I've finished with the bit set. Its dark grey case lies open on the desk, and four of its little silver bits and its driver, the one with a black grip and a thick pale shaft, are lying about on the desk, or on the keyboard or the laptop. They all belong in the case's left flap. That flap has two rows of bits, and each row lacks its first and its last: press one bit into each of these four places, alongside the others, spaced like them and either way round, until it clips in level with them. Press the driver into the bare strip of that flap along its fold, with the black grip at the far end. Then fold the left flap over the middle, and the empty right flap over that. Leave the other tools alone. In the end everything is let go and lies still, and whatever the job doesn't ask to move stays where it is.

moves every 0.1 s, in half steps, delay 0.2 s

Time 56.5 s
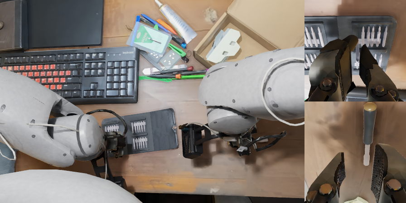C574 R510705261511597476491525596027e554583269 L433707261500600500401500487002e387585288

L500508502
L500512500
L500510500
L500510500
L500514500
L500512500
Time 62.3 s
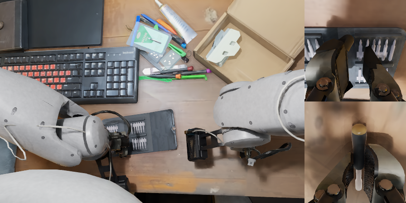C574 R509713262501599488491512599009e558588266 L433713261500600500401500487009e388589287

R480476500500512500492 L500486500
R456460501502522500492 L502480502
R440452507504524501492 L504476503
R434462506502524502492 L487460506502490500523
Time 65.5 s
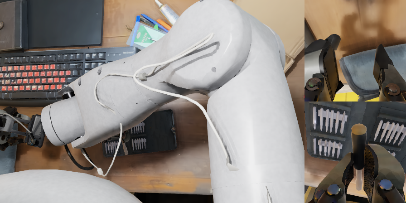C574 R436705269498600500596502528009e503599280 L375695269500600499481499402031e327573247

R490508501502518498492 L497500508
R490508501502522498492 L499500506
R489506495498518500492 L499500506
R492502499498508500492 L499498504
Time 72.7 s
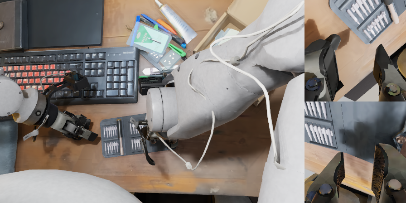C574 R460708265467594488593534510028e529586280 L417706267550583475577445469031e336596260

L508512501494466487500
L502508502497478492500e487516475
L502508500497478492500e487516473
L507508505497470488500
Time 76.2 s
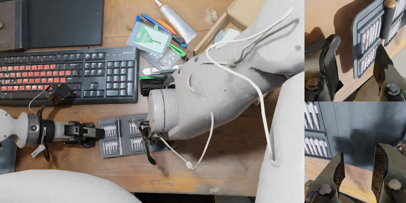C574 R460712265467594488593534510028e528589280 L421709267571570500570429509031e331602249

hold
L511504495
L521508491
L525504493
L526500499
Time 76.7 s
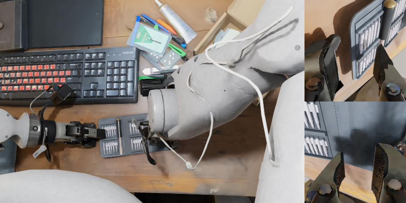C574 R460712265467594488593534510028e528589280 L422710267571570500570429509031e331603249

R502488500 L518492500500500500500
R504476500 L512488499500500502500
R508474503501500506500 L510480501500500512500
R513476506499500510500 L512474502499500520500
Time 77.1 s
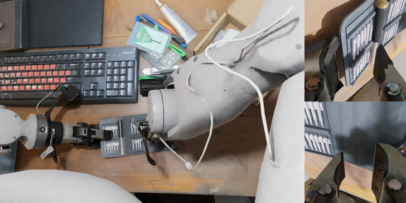C574 R460710265467594488594534510028e529588280 L425710266570571500571430509031e333604251

R521484505497500510500 L523466505499502522500
R521490507499502510500 L529464504497502527500
R523494505499502510500 L539464505498502531500
R521496503499502510500 L545466506498502531500
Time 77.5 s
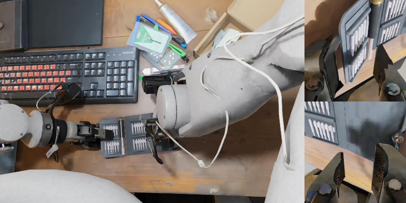C574 R463706266460591487591541510028e534585278 L427706267554584497584447511031e335602255

R521498505499502510500 L549474506498504531500e555526554
R521498503497502510500e538508485 L551480506498504532500e572532560
R521500505499502510500e538510483 L551490504496502533500
R517502506500502512500 L545498506496502533500
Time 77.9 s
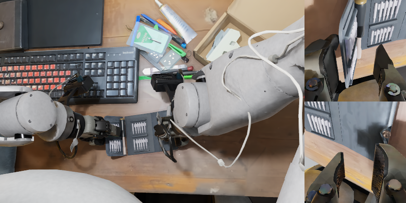C574 R467706266454588486587548510028e540585276 L434701267529595494595472512031e347604266

R517504504498502512500 L543506507498502529500
R517506504497502510500 L532512514502504530500
R517506504499502510500 L528514511503502522500e602464546
R514506502499502510500 L526514511501502512500e576478527
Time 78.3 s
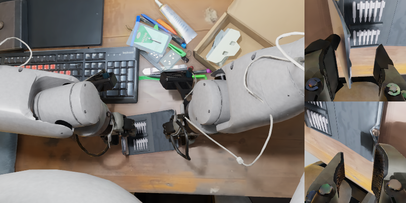C574 R469706267446583486583555510028e546586274 L442702267507599490599494513031e367603280

R514506502499502510500 L521516509501502506500
R512506502499502510500 L521516507
R512508502497502510500 L520514501
R510508501497500510500 L520512501e546476510
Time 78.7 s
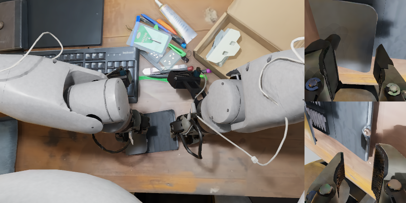C574 R472707267440579486578562509028e549588272 L448705269502600491599500511031e381599285

R510508503499500510500 L514496502501500496500e532456514
R508508501499502510500 L499478510505502493500
R508508501499502506500 L486472502503500492500
R506506499 L482474498501500490500e480450504
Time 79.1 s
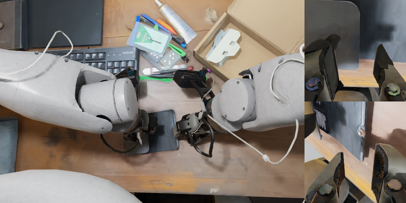C574 R473708268434573486573568509028e551591270 L451704269505600491599496512031e385595286

R502502500499500504500 L482478500501500492500e491444505
R502502500e511510493 L478482505503502496500
R504504501 L484486500
L488490498500500496500
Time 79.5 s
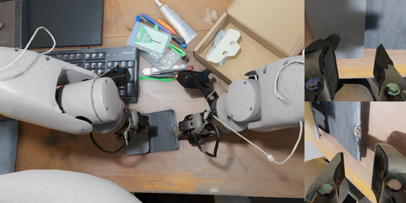C574 R474708267432572485572569508028e552592270 L448700269511599492599490512031e382587287

R500500500500500504500 L490490499499500494500e498470500
L490490499e500466500
L486490502502502498500
L492492499
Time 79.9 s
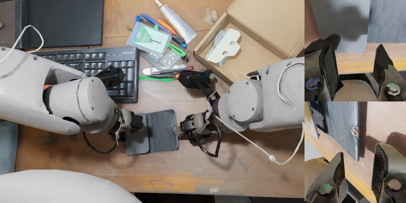C574 R474709268431571486571570508028e553593269 L446698269514599492598487512031e379584287

L494496499
hold
hold
hold
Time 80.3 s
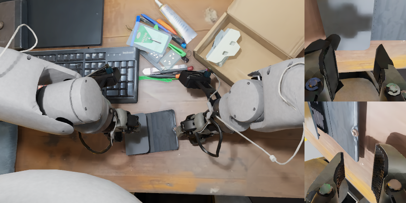C574 R474709268431571485571570508028e553594269 L445697269515599492598486511031e378581286

hold
R482508502 L473494497502500498528
R464516504 L447488497501500496528
R460512499 L435486494500498496518
R467504496 L437486494501498496500
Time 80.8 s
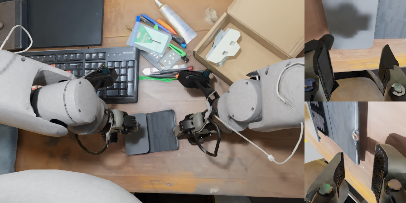C574 R471710268431571486571570508028e552595270 L440696268517598493598484511056e373579285

R479498497 L441486493501500496500
R488494498 L445486493
R492488497e507498495 L449488494500500496500
R492480499e509494495 L453488494499500494500e439488465
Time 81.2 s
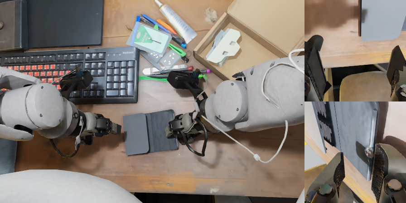C574 R466710268431571486571570508028e549596271 L428693267520598493598481511059e361575280

R486466500 L453490496500498496500e441490463
R480456499 L457490495501498496500
R466454498501500494500 L461490495
R457456497502500484500 L463490495500500496500
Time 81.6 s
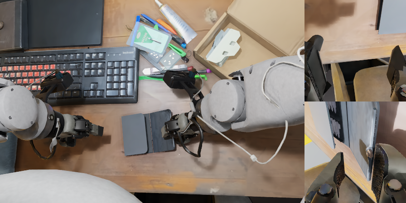C574 R464705267431571485571570508028e549593271 L419691266524597494597477511059e351571274

R441462493503496477500 L467492496499500494500
R432472490503496477500 L466492498501498496500
R430492489503496475500e433508529 L469492496501498496500
R432508486503496475500e427522527 L471494496
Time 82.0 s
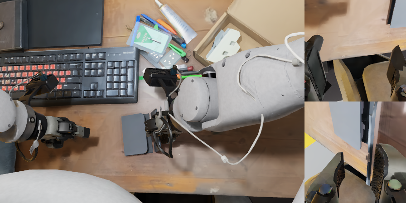C574 R455699267443581487581558507028e542589275 L412689265527596494596474511059e344568267

R436522488501496474500 L473494497500500496500
R446534489502496469500 L476494499499500494500e467498462
R461534491502496484500 L476494499e469500462
R470530490 L478494499501498496500
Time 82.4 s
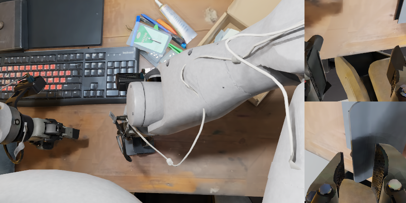C574 R444703267463592488592539508028e529592280 L407688265530595494595470510059e338566261

R489528495 L480494499501500496500
R495522495e496524499 L481496496500500496500
R499514494e502518498 L482496498501500494500
R501510496 L482496500
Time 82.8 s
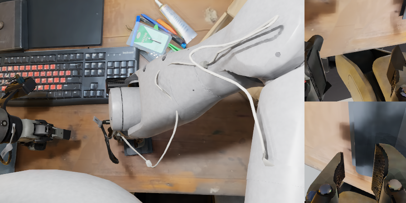C574 R440708266463592488592538510028e522596281 L403686264533594494594467510059e333566254

R504506498 L482498502501498496500
R504504498 L484498502
R504486500 L482498500500498496500
R506468499 L486496502
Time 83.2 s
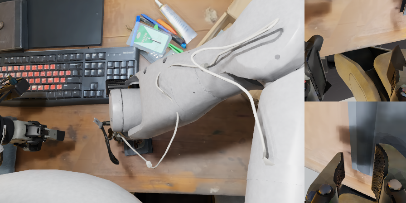C574 R440709265463592487592538510028e522597280 L400686264537593495593464510059e330565249

R516448502502500500523 L486498504502500498500
R529438504502500500523 L488498501501500496500
R529444506500500500514 L490500501
R539452509e555468487 L490500501502498498500
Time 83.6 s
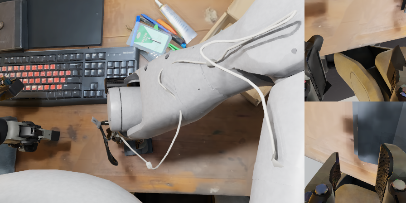C574 R443700265464592487592538510048e527592280 L398685263540592495591461510059e329565246

R551456508e564470482 L492500501
R551458508 L492500501500500498500
R531474506 L494500503
R531486506 L494500503
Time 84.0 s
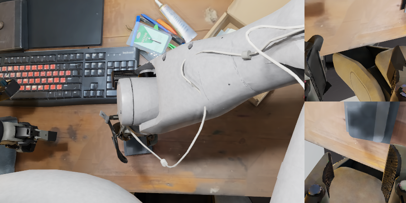C574 R451691266463592487592538510050e536585278 L397685263542591496591459511060e328564244

R534488502 L496500500500500498500
R533488504 L496500500
R527490503 L494502501
R523492503 L496500500
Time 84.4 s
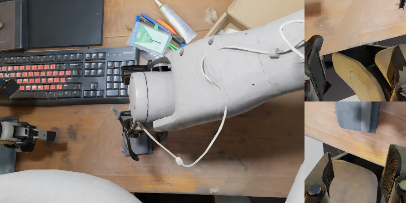C574 R457688267463592487592538510050e542581275 L396685263543590496590458511060e328564243

R518494502
R514494502
R514494500 L498500500
R514494500e517500490 L498500500500500498500
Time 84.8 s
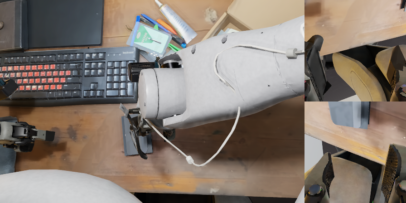C574 R461687267463592487592538510050e546579273 L396685263542590496590458511060e328564243

R514496500e519502490
R508498499
R504498498
hold
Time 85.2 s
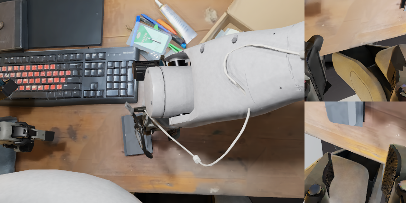C574 R463686268463592488592538510050e548579272 L396685263543590496590458511060e327564243

hold
hold
hold
hold
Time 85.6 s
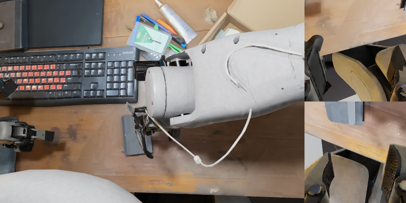C574 R463686268463592487592538510050e548579272 L396685263543590496590458511060e327564243

hold
hold
hold
hold
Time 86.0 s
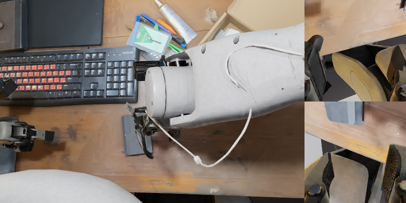C574 R463686268463592487592538510050e548579272 L396685263543590496590457511060e327564243

hold
hold
hold
hold
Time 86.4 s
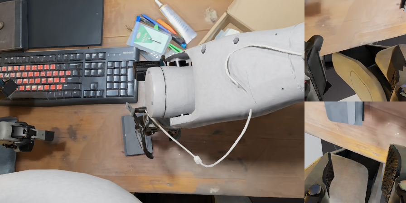C574 R463686267463592487592538510050e548579272 L396685263543590496590457511060e327564243

hold
hold
hold
hold
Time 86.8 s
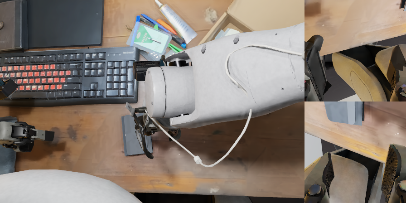C574 R463686267463592487592538510050e548579272 L396685263543590496590457511060e327564243

done
